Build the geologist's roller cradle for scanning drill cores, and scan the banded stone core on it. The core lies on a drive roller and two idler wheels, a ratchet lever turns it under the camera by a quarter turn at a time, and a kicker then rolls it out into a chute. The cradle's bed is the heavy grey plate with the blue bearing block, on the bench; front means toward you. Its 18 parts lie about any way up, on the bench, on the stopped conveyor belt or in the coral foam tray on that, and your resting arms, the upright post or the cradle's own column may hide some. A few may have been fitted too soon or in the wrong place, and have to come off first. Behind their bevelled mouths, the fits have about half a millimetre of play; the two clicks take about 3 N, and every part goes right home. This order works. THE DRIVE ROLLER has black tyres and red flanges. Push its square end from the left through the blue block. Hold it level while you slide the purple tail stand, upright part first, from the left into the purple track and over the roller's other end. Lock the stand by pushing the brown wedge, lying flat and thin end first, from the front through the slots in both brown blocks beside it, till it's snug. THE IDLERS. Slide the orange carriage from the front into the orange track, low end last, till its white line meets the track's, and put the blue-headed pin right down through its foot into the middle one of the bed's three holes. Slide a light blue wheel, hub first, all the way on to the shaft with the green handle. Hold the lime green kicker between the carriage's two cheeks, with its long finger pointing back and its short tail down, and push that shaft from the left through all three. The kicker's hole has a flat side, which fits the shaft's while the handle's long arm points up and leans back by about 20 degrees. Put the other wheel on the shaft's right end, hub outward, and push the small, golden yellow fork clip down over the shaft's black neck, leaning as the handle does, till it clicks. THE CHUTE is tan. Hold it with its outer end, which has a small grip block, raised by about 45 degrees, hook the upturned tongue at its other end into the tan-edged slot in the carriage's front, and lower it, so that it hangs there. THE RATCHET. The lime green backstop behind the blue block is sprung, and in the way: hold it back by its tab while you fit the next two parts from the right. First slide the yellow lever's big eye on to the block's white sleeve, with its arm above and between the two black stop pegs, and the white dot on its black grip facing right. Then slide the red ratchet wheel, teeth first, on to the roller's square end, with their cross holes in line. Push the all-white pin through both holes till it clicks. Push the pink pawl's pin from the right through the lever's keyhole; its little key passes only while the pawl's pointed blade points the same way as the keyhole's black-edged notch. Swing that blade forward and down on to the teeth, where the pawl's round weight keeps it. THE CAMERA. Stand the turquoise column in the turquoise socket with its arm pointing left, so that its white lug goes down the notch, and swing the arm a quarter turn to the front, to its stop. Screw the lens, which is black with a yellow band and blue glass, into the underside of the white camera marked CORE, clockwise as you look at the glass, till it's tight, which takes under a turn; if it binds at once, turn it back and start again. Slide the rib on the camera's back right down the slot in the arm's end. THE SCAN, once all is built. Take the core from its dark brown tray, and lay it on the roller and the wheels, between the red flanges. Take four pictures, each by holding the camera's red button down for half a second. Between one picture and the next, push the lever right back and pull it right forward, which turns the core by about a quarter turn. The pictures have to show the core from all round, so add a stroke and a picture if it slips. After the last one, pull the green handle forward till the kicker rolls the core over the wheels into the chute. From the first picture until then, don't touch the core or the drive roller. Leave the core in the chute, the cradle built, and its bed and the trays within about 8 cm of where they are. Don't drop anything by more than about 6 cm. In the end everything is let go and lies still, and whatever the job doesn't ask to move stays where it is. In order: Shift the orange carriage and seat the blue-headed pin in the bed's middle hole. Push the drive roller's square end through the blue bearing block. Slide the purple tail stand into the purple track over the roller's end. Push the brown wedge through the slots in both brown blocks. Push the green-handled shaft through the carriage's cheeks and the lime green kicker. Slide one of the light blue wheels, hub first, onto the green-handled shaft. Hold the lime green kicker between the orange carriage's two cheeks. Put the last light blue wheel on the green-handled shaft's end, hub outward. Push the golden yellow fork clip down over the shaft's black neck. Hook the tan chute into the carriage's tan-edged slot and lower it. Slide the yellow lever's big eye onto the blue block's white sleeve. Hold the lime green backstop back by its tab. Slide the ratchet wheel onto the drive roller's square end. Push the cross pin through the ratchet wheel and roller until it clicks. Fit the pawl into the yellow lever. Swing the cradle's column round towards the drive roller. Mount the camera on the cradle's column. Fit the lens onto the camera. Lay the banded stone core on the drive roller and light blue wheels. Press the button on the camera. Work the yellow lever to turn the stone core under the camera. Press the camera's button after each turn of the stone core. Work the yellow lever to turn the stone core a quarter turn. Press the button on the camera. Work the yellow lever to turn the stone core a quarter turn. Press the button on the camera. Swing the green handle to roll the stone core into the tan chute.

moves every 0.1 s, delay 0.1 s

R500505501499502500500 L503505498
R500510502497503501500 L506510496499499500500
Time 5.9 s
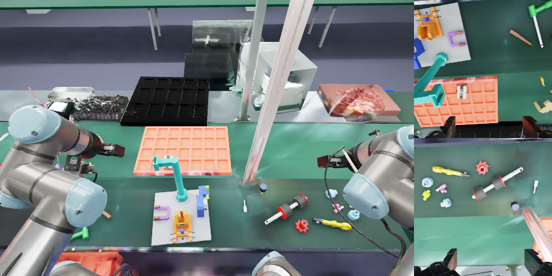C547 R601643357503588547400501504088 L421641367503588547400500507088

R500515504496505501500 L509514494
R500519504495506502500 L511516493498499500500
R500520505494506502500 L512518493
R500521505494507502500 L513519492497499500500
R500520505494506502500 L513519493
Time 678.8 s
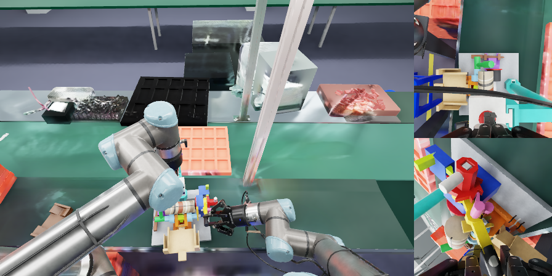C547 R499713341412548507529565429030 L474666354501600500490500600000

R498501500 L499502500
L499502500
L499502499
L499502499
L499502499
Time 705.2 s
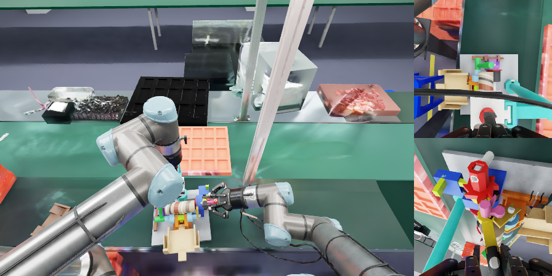C547 R497700356413547513499525403030 L473662354500600500490500600001

R498492523486511503500
R498493522486510503500
R498495523486510504500
R498497524486510504500
R498498524486511504500
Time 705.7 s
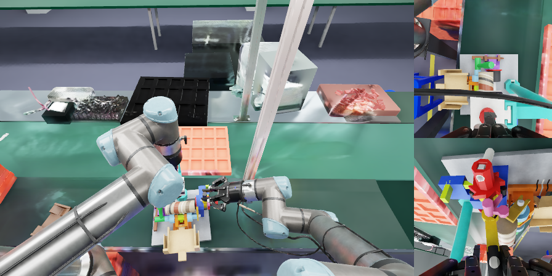C547 R496699363413547516488510401030 L473662354500600500490500600001

R498498523486510504500
R498500523486510504500
R499501524486510504500
R498502524486511504500
R498503523487510504500
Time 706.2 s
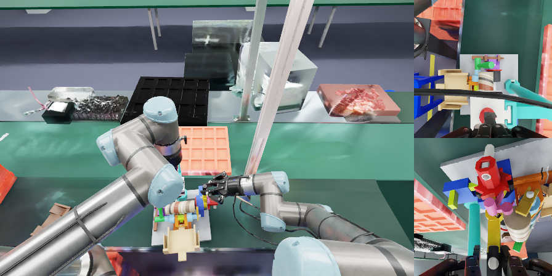C547 R496699369413547518478496403030 L473662354500600500490500600001

R498504523486510504500
R498506522486510504500
R498507523486510504500
R498508521486510504500
R499509521486510505500
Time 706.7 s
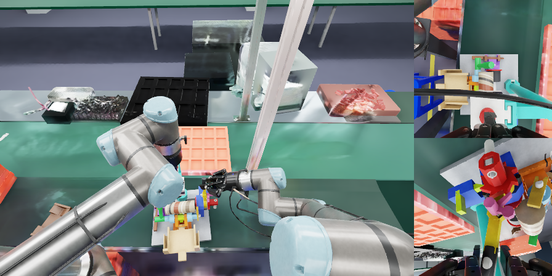C547 R495701376414547520468481407030 L473662354500600500490500600001

R499511520486510505500
R499512520486511505500
R498512519487510505500
R498513519486510505500
R498514518486510505500
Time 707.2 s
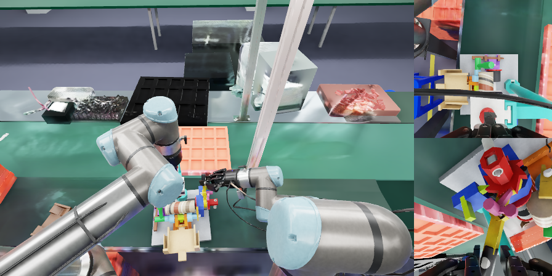C547 R494705382414546523459465416030 L473662354500600500490500600001

R498515518486510505500
R498515516487510505500
R499507508494505502500
R499498500501500500500
R500491492507495498500
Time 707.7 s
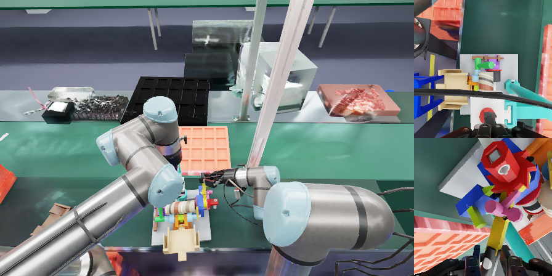C547 R494708386414546525454455423030 L473662354500600500490500600001

R500487489510493497500
R501485485512491496500
R501484483513490496500
R501484482514490495500
R501485482514490496500
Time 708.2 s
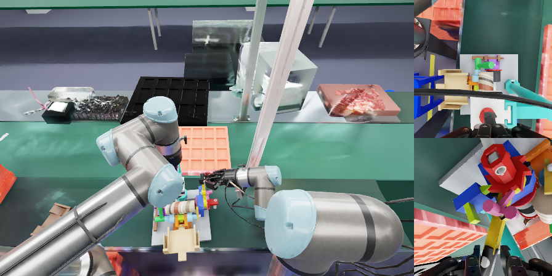C547 R494705382414546522460466415030 L473662354500600500490500600001

R501486481514490496500
R501487480515490496500
R501487478515490496500
R501489478514490496500
R501490478514490496500
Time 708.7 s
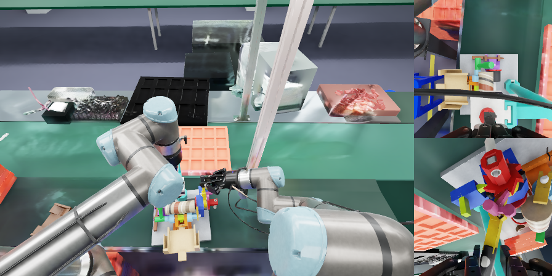C547 R495701376414546521468481407030 L473662354500600500490500600001

R501492477514490496500
R500493476514489496500
R500494477514490497500
R500495476514489497500
R500497475514489497500
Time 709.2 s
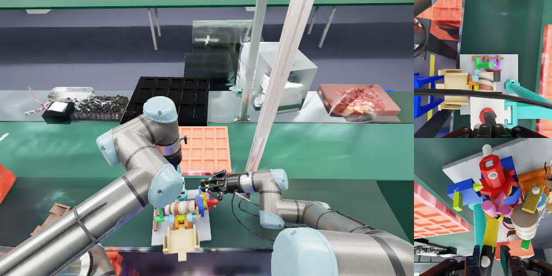C547 R496699370414547518477497403030 L473662354500600500490500600001

R500498474515489497500
R500499475514490497500
R501500476514490497500
R500502475514490497500
R501503476515490497500
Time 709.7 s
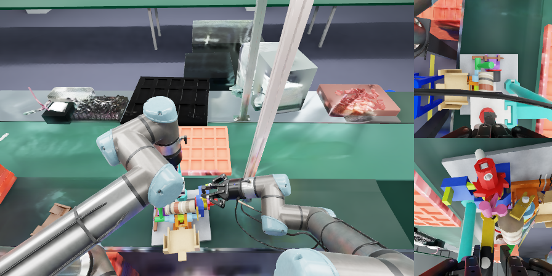C547 R496699362413547516490513401030 L473662354500600500490500600001

R501503477514490497500
R501505477514490497500
R501506478514490497500
R501508477515489497500
R501508479514490497500
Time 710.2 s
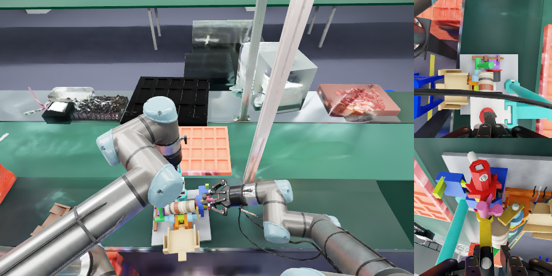C547 R497700355413547513500527404030 L473662354500600500490500600001

R501509480514490497500
R501511480515490497500
R502512480515489497500
R502512481514490498500
R502513482514490498500
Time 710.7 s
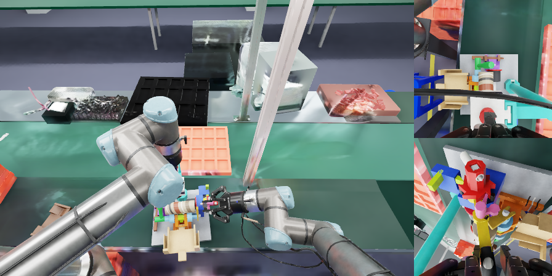C547 R497704349413548511511541409030 L473662354500600500490500600001

R501514484514490498500
R501514485513491498500
R501514487513491498500
R501513488511492498500
R501512490510493499500
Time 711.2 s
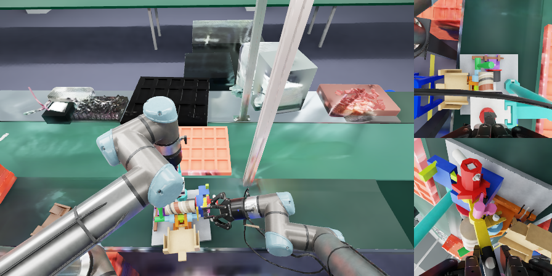C547 R498708345413548509520553418030 L473662354500600500490500600001

R500512491509493499500 L500501500
R500511493508494499500 L500502500
R500510493508495499500 L500502500
R500509494507495499500 L500502500
R501508495506496499500 L500502500
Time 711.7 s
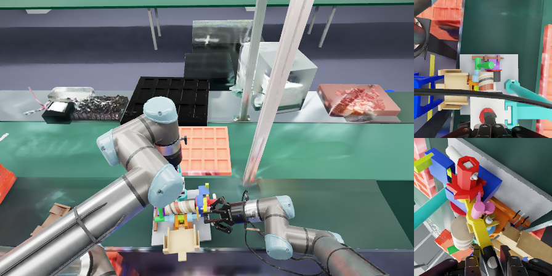C547 R498711342412548507527560425030 L473663354500600500490500600001

R501508496506496499500 L500502500
R501507496505496499500
R500506497505497500500 L500502500
R500506497504497500500
R500504498503498500500
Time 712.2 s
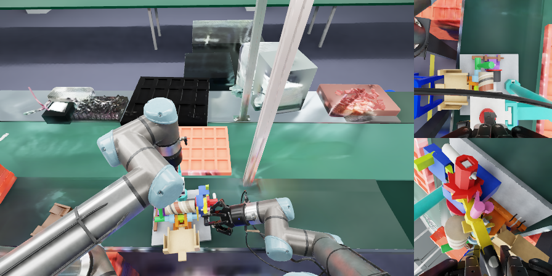C547 R498714341412548506530564429030 L473663354500600500490500600001

R500503499 L500502500
R500502499 L500502500
L500503500
L500503500
L500503500
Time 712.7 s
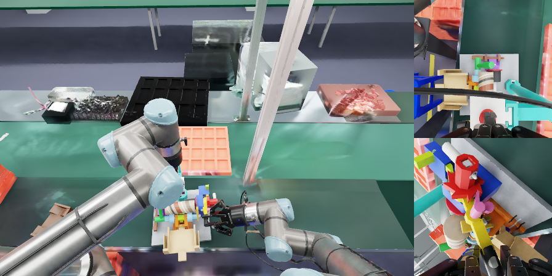C547 R498714341412548506530565430030 L473664354500600500490500600001

L500503500
L500504500
L500504500
L500504500
L500504500
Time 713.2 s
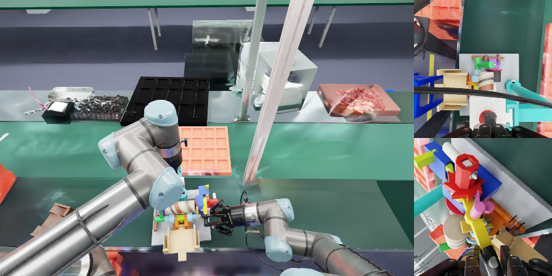C547 R498714341412548506530565431030 L473665354501600500490500600001

L500504500
L500503500
L500503500
L499502500
L499502500
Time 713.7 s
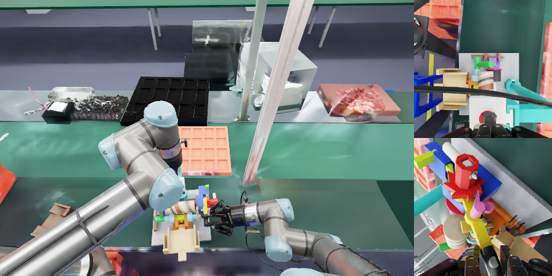C547 R498714341412548506530565430030 L474666354501600500490500600000

L499502500
L499502500
L499502500
L499502500
L499502500
L499502500
L499502500
L499502500
L499502500
L499502500
L499502500
L499502500
L499502500
L499502500
R500496502496503500500 L499498500
R500491505492505501500 L499493500
R500485508489508501500 L499489500
R500482510488509502500 L499486500
R499480513487510502500 L500488500
R499480514486510502500 L500492500
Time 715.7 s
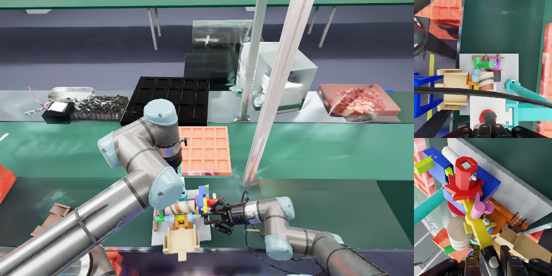C547 R498711343412548507525558423030 L473663354501600500490500600001

R499480515486511502500 L500495500
R499481515486510502500 L500497500
R498482517486511503500
R498483518486511503500
R498483519486511503500
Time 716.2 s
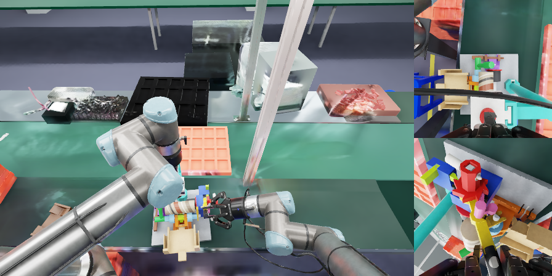C547 R498705348413548510514545412030 L473662354501600500490500600001

R498485519486510503500
R498486520486510503500
R498487521486510503500
R498487522486511503500
R498488521486510503500
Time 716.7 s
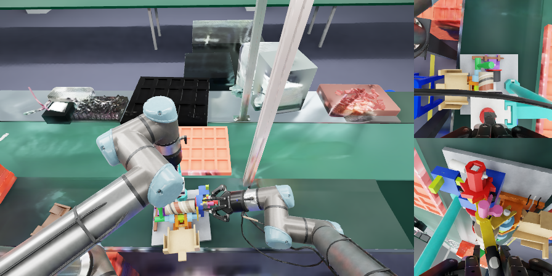C547 R497702353413547512504532405030 L473662354500600500490500600001

R498490522486510503500
R498491522486510503500
R498493523486511504500
R499494522486510503500
R499495523486511504500
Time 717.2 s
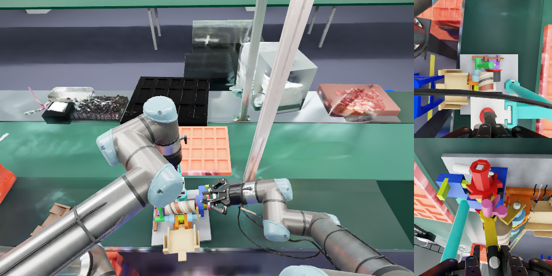C547 R497699360413547515492516402030 L473662354500600500490500600001

R498496524486511504500
R498497525486511504500
R498498523487510504500
R498500523486510504500
R498501523486510504500
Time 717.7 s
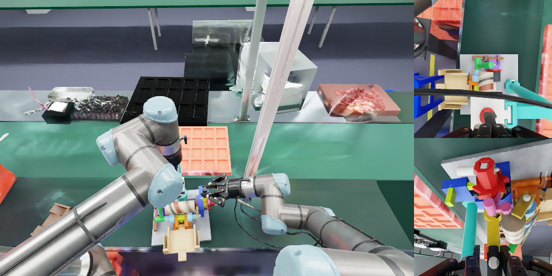C547 R496699366413547517482503402030 L473662354500600500490500600001

R498503524485510504500
R498503523486510504500
R498505523486510504500
R498506523486510504500
R498507523486510504500
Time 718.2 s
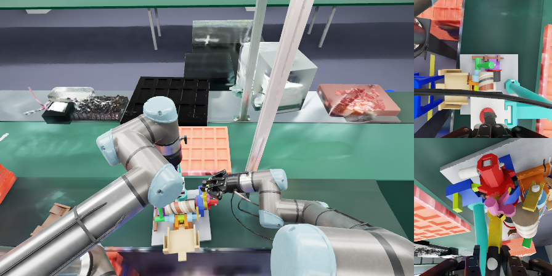C547 R495700374414546519471485405030 L473662354500600500490500600001

R498507521487510504500
R499509521486510504500
R499510520486510505500
R499512520486511505500
R498512519487510505500
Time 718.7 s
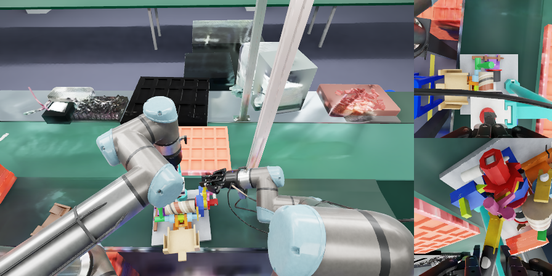C547 R495703379414546521463472411030 L473662354500600500490500600001

R498513518486510505500
R498514518486510505500
R498516517486510505500
R498515516487510505500
R499507508494505502500
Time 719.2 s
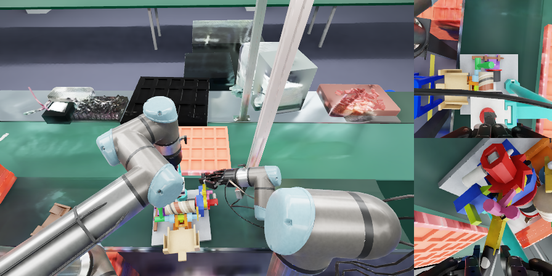C547 R494707385414546524455458421030 L473662354500600500490500600001

R499498500501500500500
R500491493507495498500
R500487489510493497500
R501485485512491496500
R501484483513490496500
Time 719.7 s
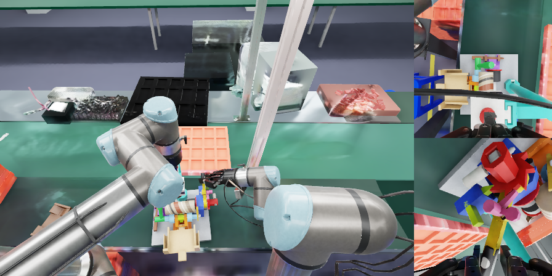C547 R494706383414546523457462418030 L473662354500600500490500600001

R501484482514490495500
R501485482514490496500
R501486481514490496500
R501487480515490496500
R501487478515490496500
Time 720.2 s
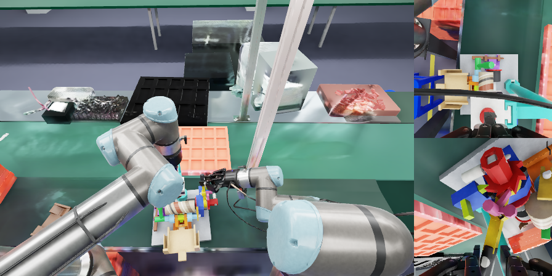C547 R495702378414546521465476409030 L473662354500600500490500600001

R501489479514490496500
R501490478514490496500
R501492477514490496500
R500492476515489496500
R500494476514490497500
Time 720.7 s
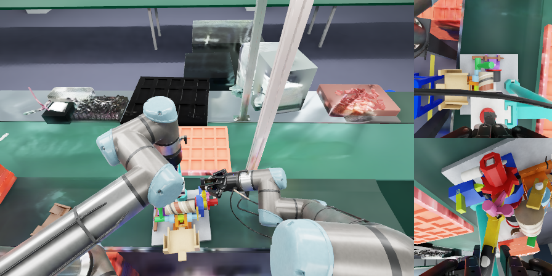C547 R496699372414547519474492404030 L473662354500600500490500600001

R500495475514489497500
R500497475514489497500
R500498474514489497500
R500499475513490497500
R500501476514490497500
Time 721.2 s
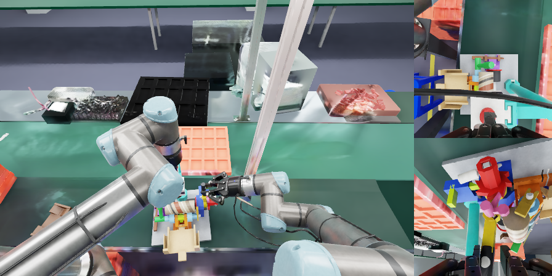C547 R496699365413547516485507401030 L473662354500600500490500600001

R500502476514490497500
R501503476515489497500
R501503477514490497500
R501505477514490497500
R501506478515490497500
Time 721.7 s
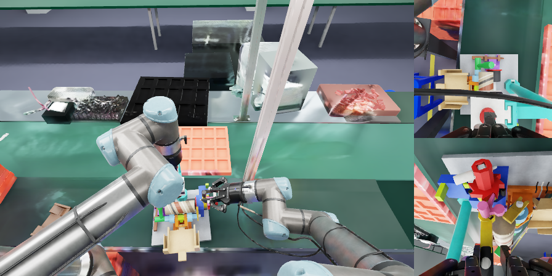C547 R497699358413547514495521402030 L473662354500600500490500600001

R501508477515489497500
R501508479514490497500
R501509480514490497500
R501511480514490497500
R502512480515489497500
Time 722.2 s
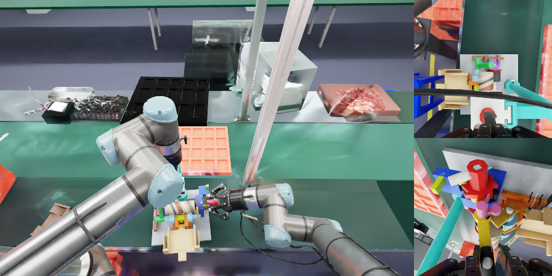C547 R497702352413548512506535407030 L473662354500600500490500600001

R502512481514490498500
R502513482514490498500
R501514484514490498500
R501514485513491498500
R501514486513491498500
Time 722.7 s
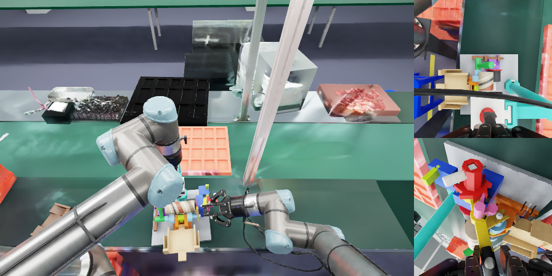C547 R498706346413548509517548414030 L473662354500600500490500600001

R501513488511492498500
R501512490510493499500 L500501500
R500511491509493499500
R500511493508494499500 L500502500
R500510494508495499500 L500503500
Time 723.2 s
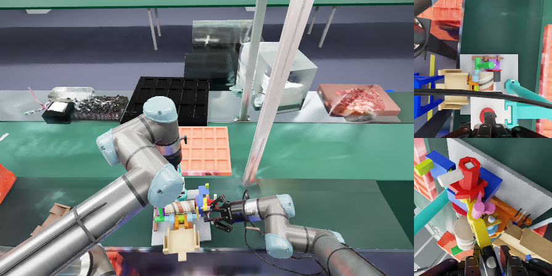C547 R498710343412548507525558422030 L473662354500600500490500600001

R500510494507495499500 L500503500
R501509495507496499500 L500503500
R501508496506496499500 L500503500
R501507496505496500500 L500502500
R500506497505497500500 L500502500
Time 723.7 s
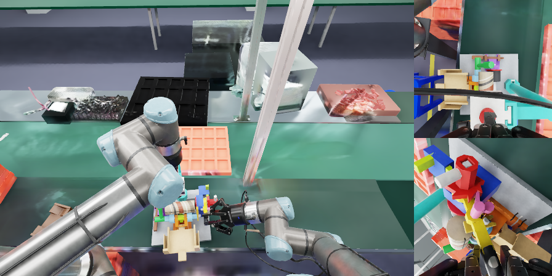C547 R498713341413548507529562427030 L474663354500600500490500600001

R500505497504497500500
R500504498503498500500
R500502499 L500502500
R500502499 L500503500
L500504500
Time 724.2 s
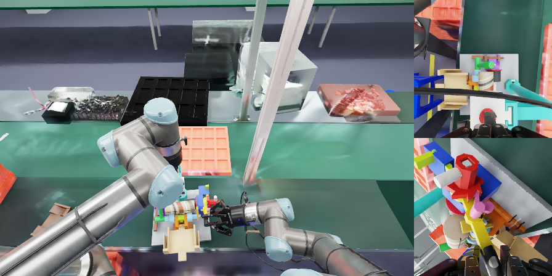C547 R498714341412548506530565430030 L474663354500600500490500600001

L500504500
L500504500
L500503500
L500503500
L499504500
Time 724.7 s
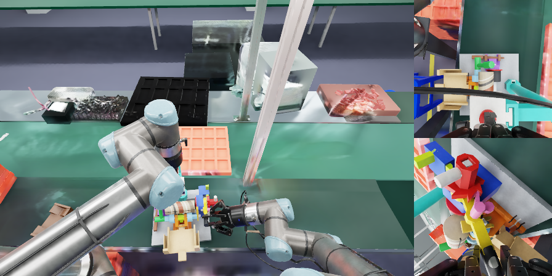C547 R498714341412548506530565431030 L474665354500600500490500600001

L499504500
L499504500
L499504500
L500503500
L500503500
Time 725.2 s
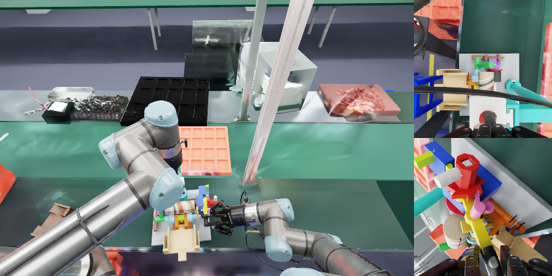C547 R498714341412548506530565431030 L474665354501600500490500600000

L499502500
L499502500
L499502500
L499502500
L499502500
L499502500
L499502500
L499502500
L499502500
L499502500
L499502500
L499502500
L499502500
L499502500
L499502500
L499502500
R502500499 L498496499500499501500
R504499499 L498490499
R506497498 L497485498500498500500
R507496499 L498479498
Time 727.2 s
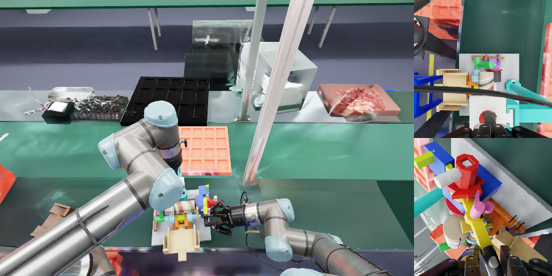C547 R499714341412548506530565430030 L473664354500600500490500599001

R506497499 L498481498
R507496500 L494484496500496496500
R507495500 L489489494500493494500
R508494500 L485492491500490491500
R508494500 L483495490500490490500
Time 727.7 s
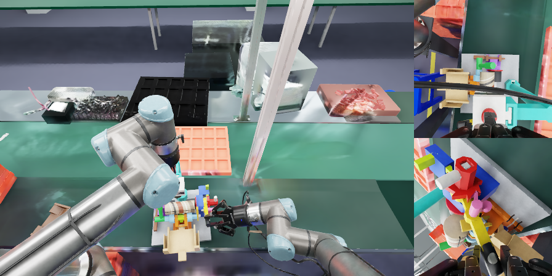C547 R501713340412548506531565430030 L472660353504600500486500599001

R508494501500501500500 L482500491500490489500
R508494501 L482504492501492489500
R507494501 L481507493501493488500
R507494501 L481509493501493488500
R507495501 L482510494501494489500
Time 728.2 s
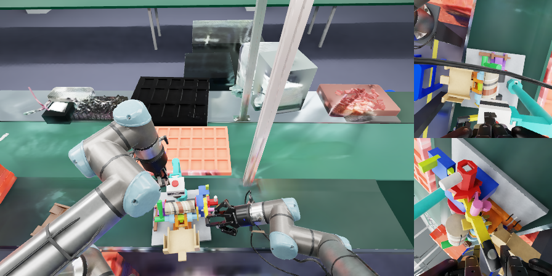C547 R503711340412548506530564430030 L466661350517599502476502597001

R507495501 L483512495501495489540
R506495501 L483513496501496489540
R506495501 L483515496501496488540
R506494501 L483515497501496488540
R506494501499501500500 L483516497501496488525
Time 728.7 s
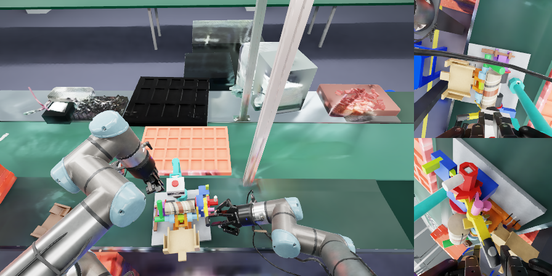C547 R505710340412548506530564430030 L461665348527596504472504596030

R505495501 L486513498501497490510
R505495501 L487515499501498491500
R505495501 L489516500501498491500
R505495501 L489518501501499491500
R505495501 L489520501500499490500
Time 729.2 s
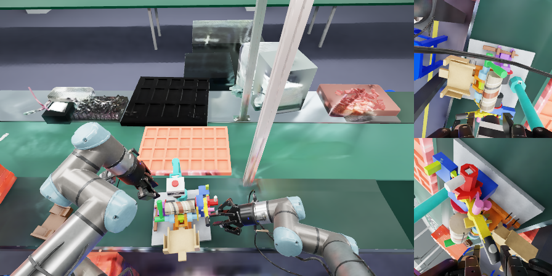C547 R506709340412548506530564429030 L457670348537593506470506595041

R504495501 L489520502500499490500
R504495500 L489521502500499490500
R504495501 L491519502500499491500
R504495501 L492519502500499492500
R504495501 L493520503500499492500
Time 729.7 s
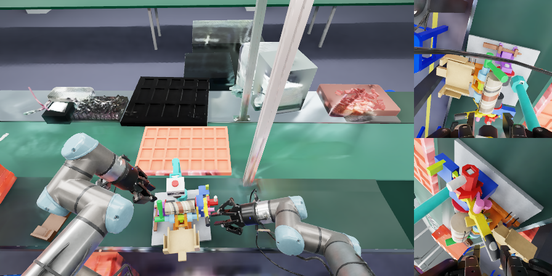C547 R507708340412548506530563429030 L454676348546589507470508595041

R504495501 L493521504500499492500
R504495501 L493522505500499492500
R504495501 L493522505500500492500
R504495501 L493522505500500492500
R504495501 L493523505500500492500
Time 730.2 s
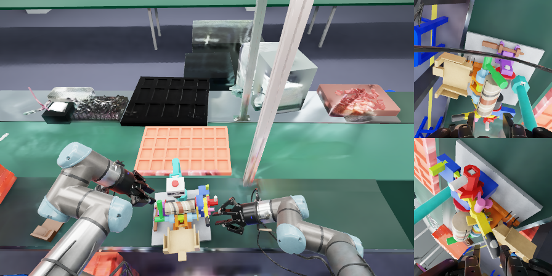C547 R508707340412548506530563429030 L452682349553585508470510595041

R504496501 L494521504499500493500
R504495501 L494521505499500493500
R504495501 L495521505499500493500
R504495501 L495522505500500493500
R504495501 L495522505500500493500
